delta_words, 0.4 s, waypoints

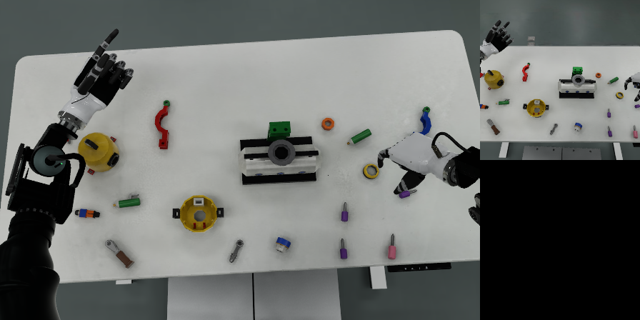R 314 875 236, -41 86 -30, -38 14 92, 54, tips -42 114 191, -42 184 204, -49 122 151, -69 128 142, -89 134 133. L -242 700 450, 44 -73 52, -7 55 83, 103, tips 35 64 194, 36 194 203, 44 111 155, 65 115 148, 87 119 142. Camera 959, 0 95 30, 100 0 0

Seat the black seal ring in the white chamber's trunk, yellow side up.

R left 3 down 53 away 39 tipaway 10 ccw 1 tipright 6 open 1
